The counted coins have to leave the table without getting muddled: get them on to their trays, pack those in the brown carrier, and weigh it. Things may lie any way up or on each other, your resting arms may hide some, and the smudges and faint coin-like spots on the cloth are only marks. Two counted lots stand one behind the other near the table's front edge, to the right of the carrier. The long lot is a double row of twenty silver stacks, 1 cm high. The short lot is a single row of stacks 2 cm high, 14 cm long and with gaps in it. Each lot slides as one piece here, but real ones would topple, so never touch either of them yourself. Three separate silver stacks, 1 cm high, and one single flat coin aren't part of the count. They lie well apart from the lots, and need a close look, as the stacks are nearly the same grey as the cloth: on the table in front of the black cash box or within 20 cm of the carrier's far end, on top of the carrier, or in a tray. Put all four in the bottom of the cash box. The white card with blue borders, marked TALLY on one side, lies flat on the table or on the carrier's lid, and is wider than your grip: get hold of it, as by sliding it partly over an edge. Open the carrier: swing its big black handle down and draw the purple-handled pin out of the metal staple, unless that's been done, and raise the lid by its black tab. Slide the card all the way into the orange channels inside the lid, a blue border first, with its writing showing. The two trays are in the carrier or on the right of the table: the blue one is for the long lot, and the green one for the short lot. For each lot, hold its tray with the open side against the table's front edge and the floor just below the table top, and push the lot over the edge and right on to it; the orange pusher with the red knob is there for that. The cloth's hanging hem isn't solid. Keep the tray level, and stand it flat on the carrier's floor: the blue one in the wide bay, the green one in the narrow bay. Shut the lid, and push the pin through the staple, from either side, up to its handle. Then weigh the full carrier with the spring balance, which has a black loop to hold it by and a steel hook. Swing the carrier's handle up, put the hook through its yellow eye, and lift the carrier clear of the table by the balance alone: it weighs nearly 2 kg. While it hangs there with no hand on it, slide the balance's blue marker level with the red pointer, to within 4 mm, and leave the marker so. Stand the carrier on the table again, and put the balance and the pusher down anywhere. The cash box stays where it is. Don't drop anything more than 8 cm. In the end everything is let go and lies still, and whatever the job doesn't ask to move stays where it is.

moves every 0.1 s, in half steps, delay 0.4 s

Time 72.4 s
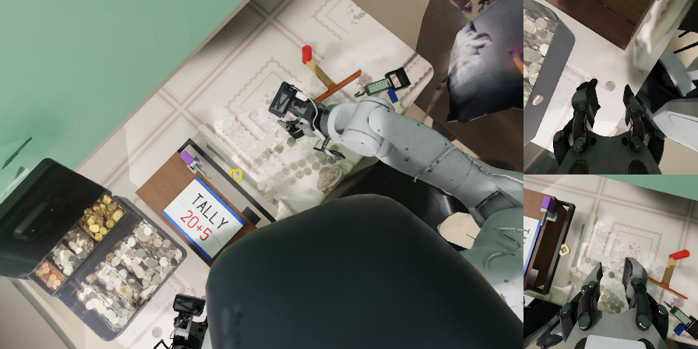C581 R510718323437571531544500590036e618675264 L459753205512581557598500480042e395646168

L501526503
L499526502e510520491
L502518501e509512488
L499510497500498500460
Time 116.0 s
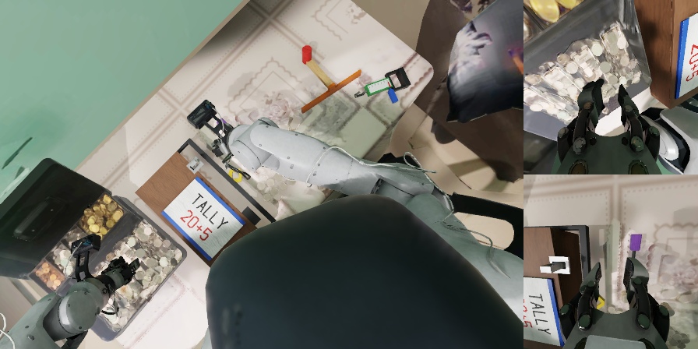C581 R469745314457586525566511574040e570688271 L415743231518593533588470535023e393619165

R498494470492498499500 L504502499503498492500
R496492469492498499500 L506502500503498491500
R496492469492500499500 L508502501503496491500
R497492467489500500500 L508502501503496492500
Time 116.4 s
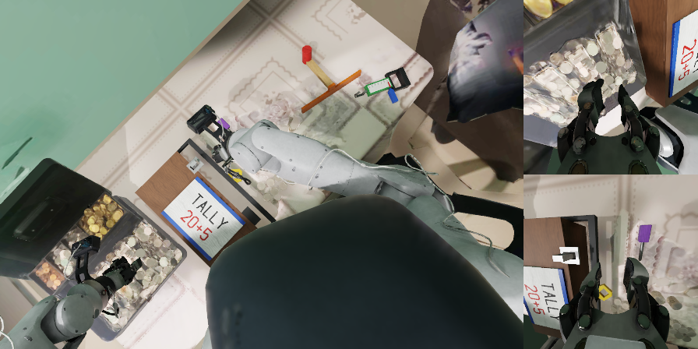C581 R469744309457588519566516574040e570688270 L417743231523591536586464536023e393619165

R497492467489498500500 L508502501503498492500
R499492468492498499500 L508502501503498491500
R499492468492498499500 L506502500503498491500
R500492466492498499500 L506502500503498492500
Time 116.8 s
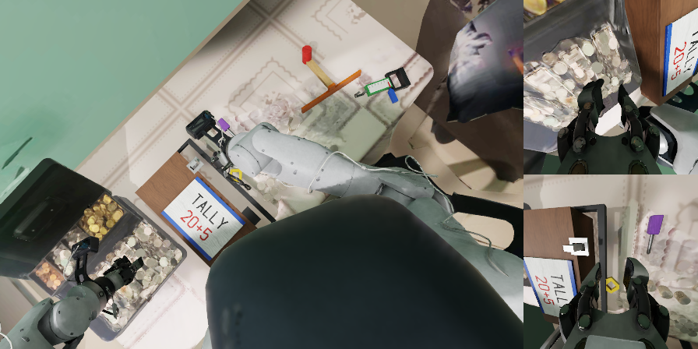C581 R469742303457589514565520573040e570689269 L418742232528588538583458537023e393620165

R499494468492500499500 L508502501505498493500
R498494470491498501500 L508502501505498493500
R499494468489498500500e504492512 L509502499503496492500
R499492468490498498500e505490515 L508502501503496491500
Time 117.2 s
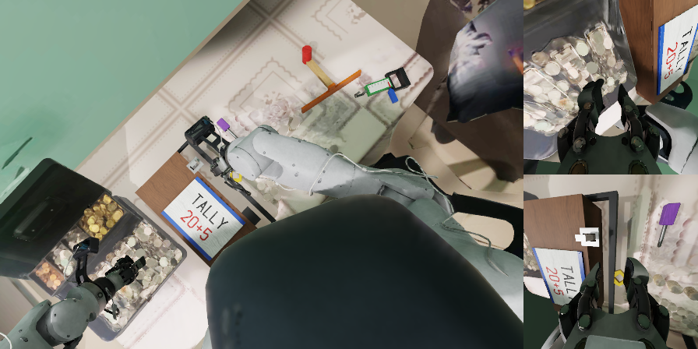C581 R469740297457590508564524573040e570690268 L420742232533585541580452536023e393620166

R503492475494498498500 L508502501503498491500
R501492473492498499500 L506502500503498492500
R501494468492500499500 L508502501503498492500
R501494468492500499500 L509502499503498491500
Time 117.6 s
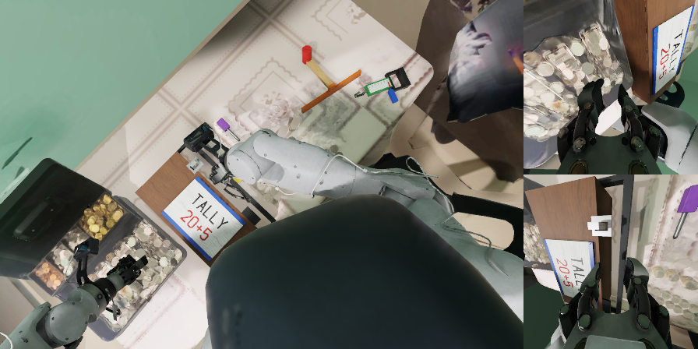C581 R469739290457590501563530571040e571689268 L421742233537582544576446536023e393621166

R499492468492498499500e503490514 L508502501503498491500
R499492468490498498500e504486518 L506502500503496492500
R502492477494498498500 L508502501503496492500
R503492475494498500500 L509502499503498492500
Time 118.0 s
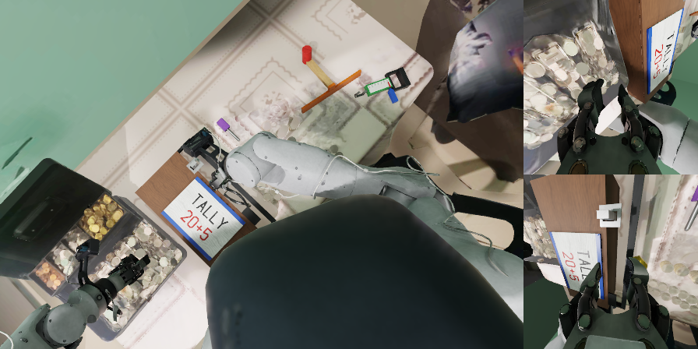C581 R469737285457590496563533570040e571689269 L423741233541578547573441535023e393622166

R501492468492498499500 L508502501503498491500
R501494468490500498500e501492509 L508502501503498491500
R499494468490498498500e502490513 L509504499503498492500
R503494475494498498500 L509502499503498492500
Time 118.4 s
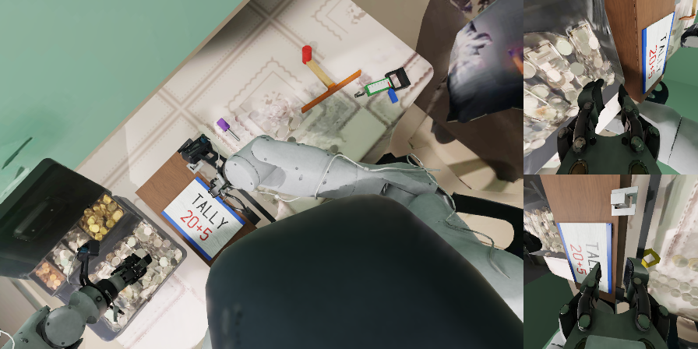C581 R469735279458590490562537569040e572688271 L425741234545574550568436534023e393624166

R503492475494498498500 L508502501503496491500
R501496481 L514500503506496483500
R501500492 L519500505508494477500
Re504490512 L518504502507494481500
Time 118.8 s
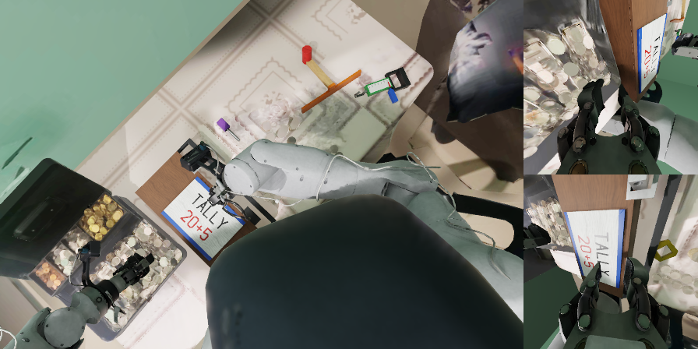C581 R469734273458589484562541567040e572687272 L426741234549570552564431533023e393626167

Re503488516 L519504501507496481500
L518502502507496481500
L516504502506496483500
L515502501506496485500
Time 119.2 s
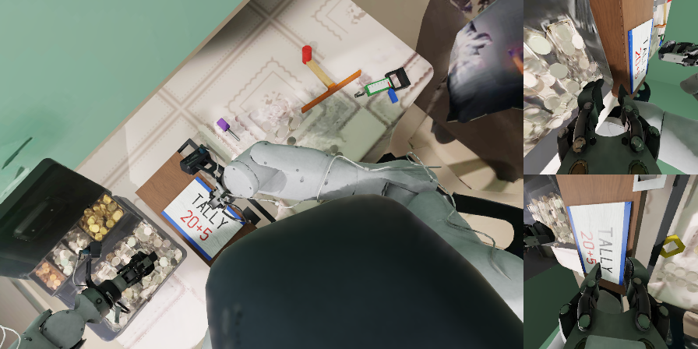C581 R469733271459589481561542567040e572687272 L429740236555561558554422531023e392629167

L513504500505496487500
L513504500504496489500
Re502490511 L513504500504498489500
Re503490514 L513504500504498489500
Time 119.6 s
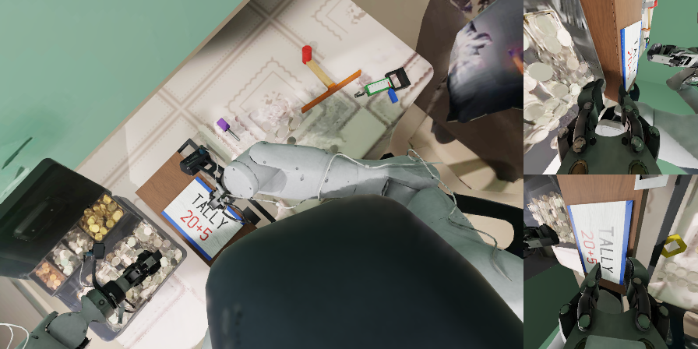C581 R469733271459589482561542567040e572685274 L433739237560550562543414527023e393634168

L511504500504498489500
L511504500504498489500
L507504498e505516491
L507504498500498494500e506516489
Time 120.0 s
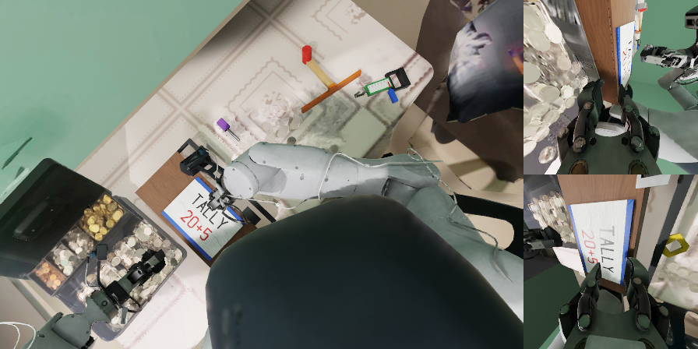C581 R469733270459589481561542567040e572685275 L435739238563542566535410525023e393638169

L508502501503496492500
L510502502503498491500
L510502502504498489500
L510502502504498489500
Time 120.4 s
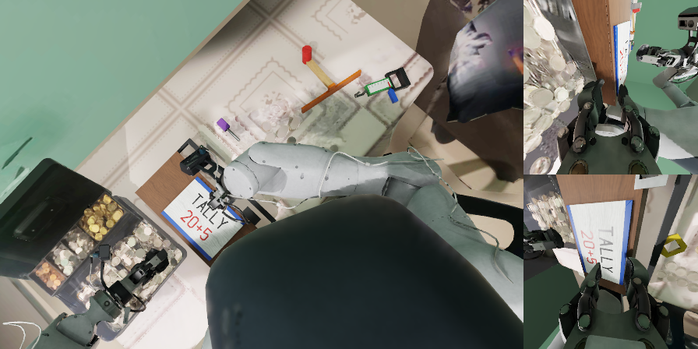C581 R469733271459589482561542567040e573684276 L436739238564536567529407522023e394642169

L512504502503498491500
Re503492510 L508504501503498492500
Re503492510 L505504498
L503504497e505506491
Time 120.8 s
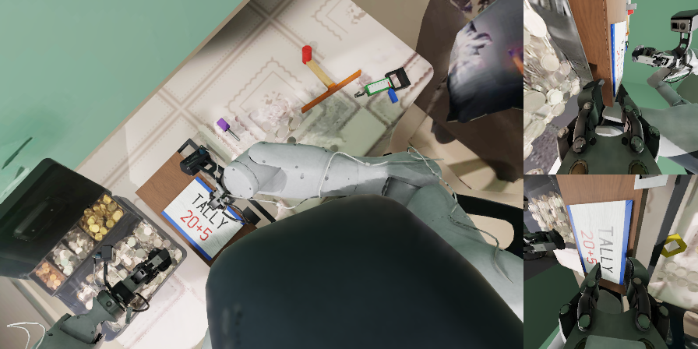C581 R469733271459589482562542567040e573684276 L438739239566529569522404520023e395646168

L503502499
hold
L503502497
L503502497
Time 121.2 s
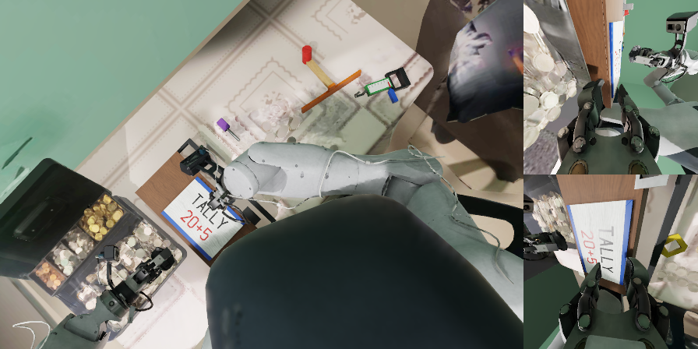C581 R469733271459589482561542567040e573683277 L439739239566525571518403518023e396648169

hold
hold
hold
hold
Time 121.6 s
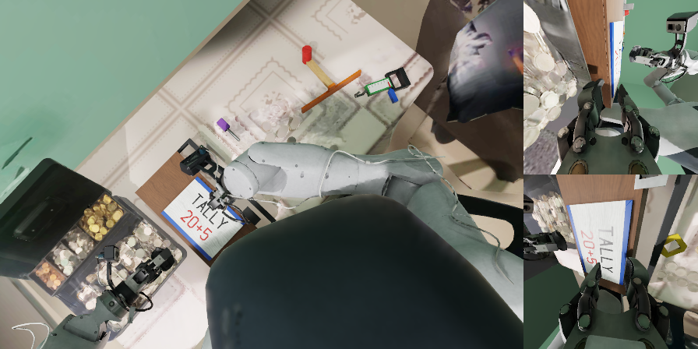C581 R469733271459589482561542567040e573683277 L439739239566526571518403518023e396649168

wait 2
R500512500 L504502506
R500524500 L510504512
R501532496498502499500 L513504516
R499526496 L510502514
R495522492 L511504517
R491518488 L514504520
R492514486 L513502517e510516491
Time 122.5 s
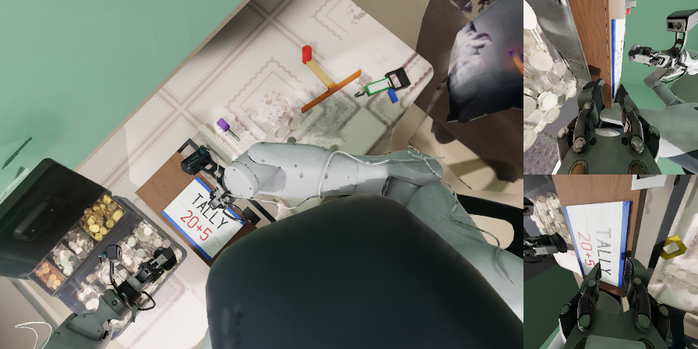C581 R469736271459589482562542566040e573683276 L441740240566526570517403519023e396650168

R488506485 L505500510e509512488
R485502484
R483502481
R488502485
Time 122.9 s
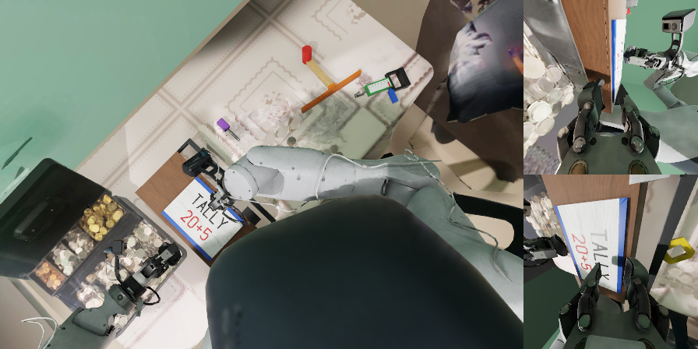C581 R469740270459589482563542566040e572685274 L443741243566526570518403519023e397652168

R490502486
R490502486e491512484
R489502483e489512483
R490502481
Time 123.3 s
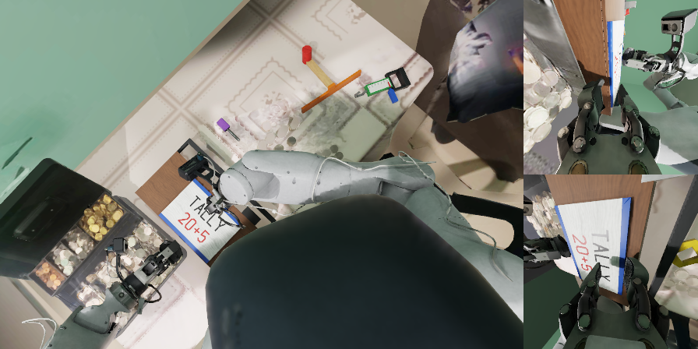C581 R466740268459589482562542566040e570685273 L444741244566525571517403518023e398653167

R491502484 Le507506488
R492502486 Le507506486
R493502489
R493502489
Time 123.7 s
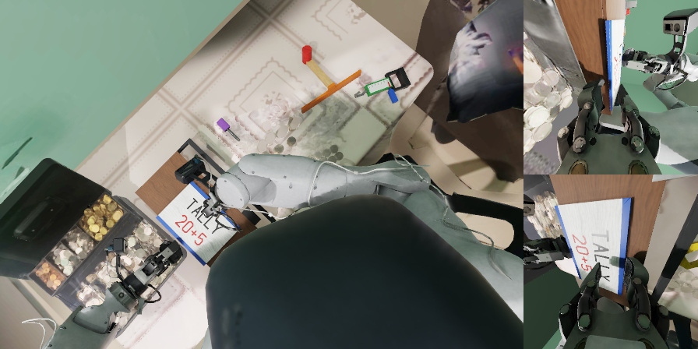C581 R464740266459589482562542566040e568687272 L444741244566525571517403518023e398653167

R493502489
R492502486
R492502486
R492502486
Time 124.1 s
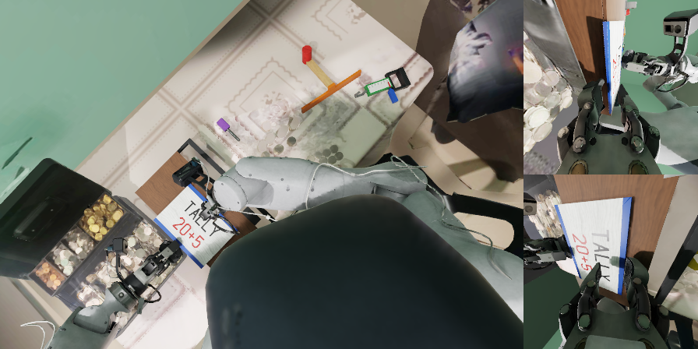C581 R463740265459589482562542566040e567687271 L444741244566525571517403519023e399654165

R491502488 Le509506488
R491502488 Le509508486
R491502488e493510485
R495502490e495510483
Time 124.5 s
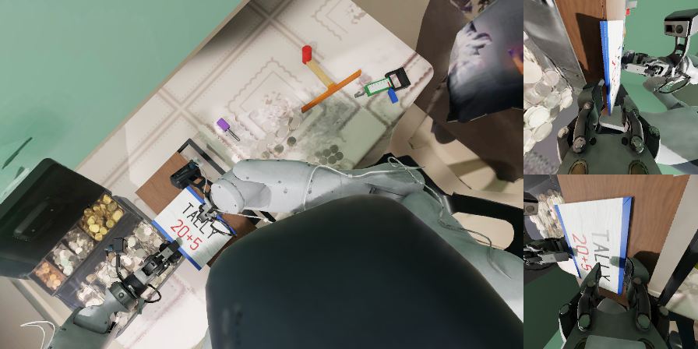C581 R462740263459589482562542566040e566687271 L444741244566525571517403519023e399654165

R497502490
R500502494
R500502494
R500502494
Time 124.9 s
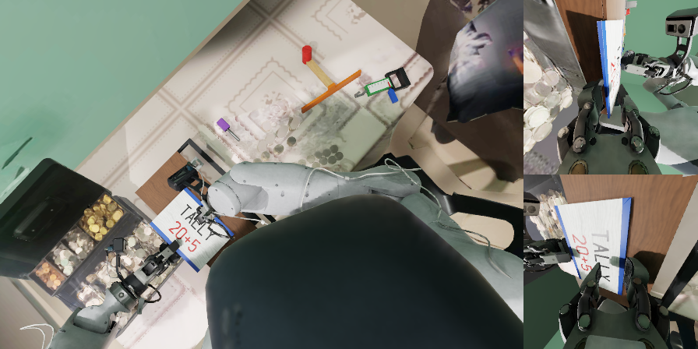C581 R460740262459589483562542566040e564688269 L444741244566525571517403519023e400655163

R500502494
R500502494
R500502494
R501502496
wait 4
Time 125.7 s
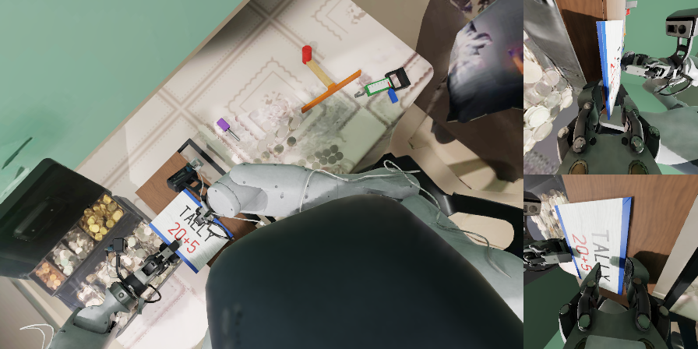C581 R460740262459589482562542566040e564688268 L444741244566526571517403519023e400655163

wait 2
L500500500500500500478
L500500500500500500478
L500500500500500500488
L500500500500500500494
L500500500500500500494
L500500500500500500494
hold
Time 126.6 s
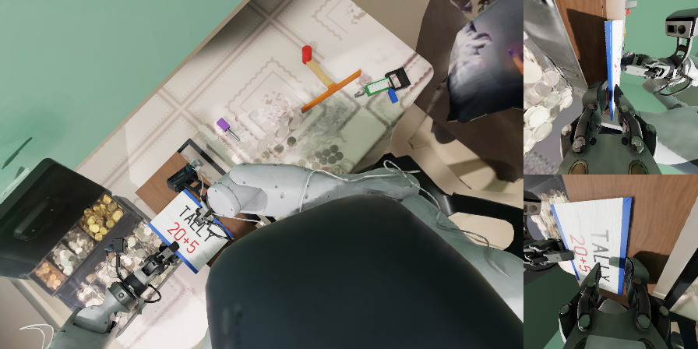C581 R460740262459589482562542566040e564688268 L444741244566525571517403518007e400655163

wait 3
R509496503 L501494498
R517488511 L499488497
R521484518 L495484496
R516478525 L493484495
R516478525 L493484495
R518476526 L493484495
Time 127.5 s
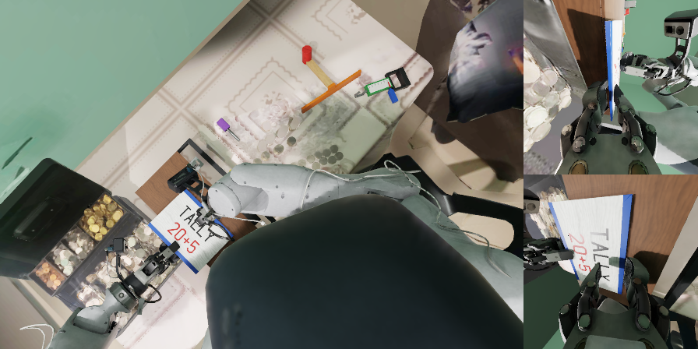C581 R461740261459589481562542566040e565688269 L444740243566525571517403518007e400654163

R518478526 L493484495e500486487
R514480524 L495486496e501488485
R516484521499500504490 L495484496
R521484518496500505490 L496480494
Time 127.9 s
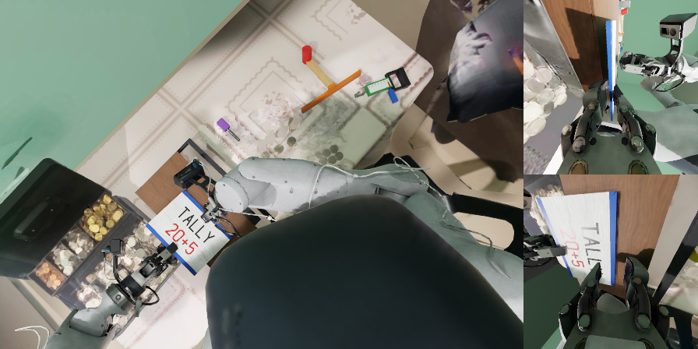C581 R465737264460589481562542566040e569688271 L443737243566525570517403518005e399651163

R527486520496500505493 L493476495
R527488519495500507500 L493476495
R527488519493500506500 L493478495
R525488518494500504500e533486514 L495478496
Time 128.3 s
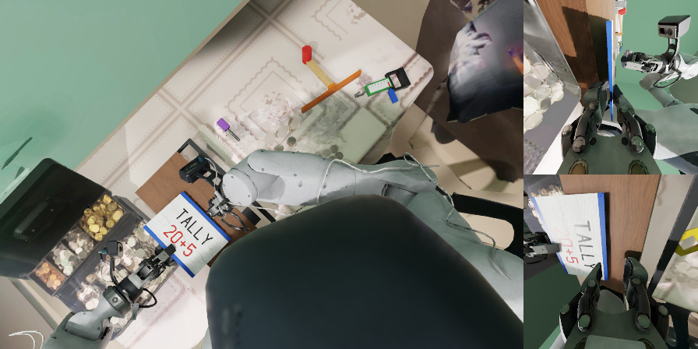C581 R469734266459589479561544566035e573687272 L443734242566525570517403519005e398648161

R525494513491500507500e536488511 L496486499
R527502514488498510500 L498494499e503500491
R530508511486498510500 Le506504489
R526508510486500508500
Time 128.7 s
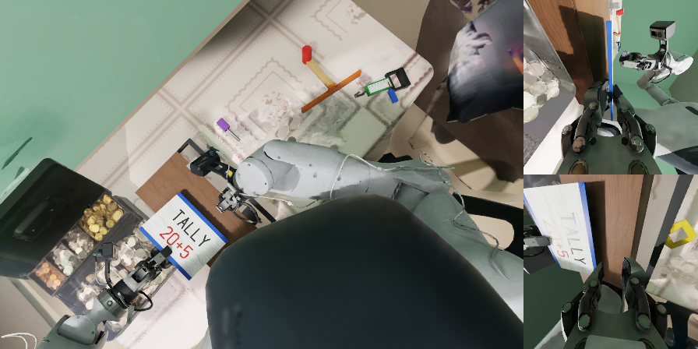C581 R474733268456586474559549564031e579687272 L442730241566526570517403519005e397643162

R525506507486500510500
R525506507486500510500
R527508508486500510500
R525508507486500510500
